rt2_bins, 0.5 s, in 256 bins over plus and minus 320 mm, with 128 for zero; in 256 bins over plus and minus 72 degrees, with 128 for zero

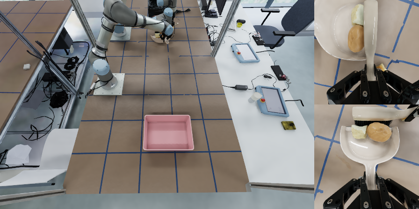R 521 154 68, -4 15 -99, 96 27 0, 30. L 591 382 73, 0 0 -100, -28 96 0, 25. Camera 439 -1131 998, -1 48 -88, 100 0 -1

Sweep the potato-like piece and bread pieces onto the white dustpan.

0 128 128 128 128 128 128 255 129 126 128 128 128 128 255
